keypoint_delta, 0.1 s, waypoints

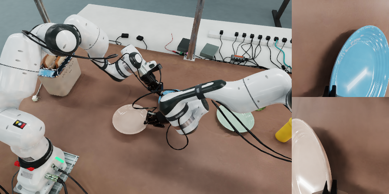R -7 850 533, -68 71 19, 68 71 -19, 6. L 85 864 734, 57 74 -36, 62 -68 -39, 6. Camera 894, -1 77 64, 100 1 0

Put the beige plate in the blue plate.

R497501503502502501494494503 L500500500496502501504495497
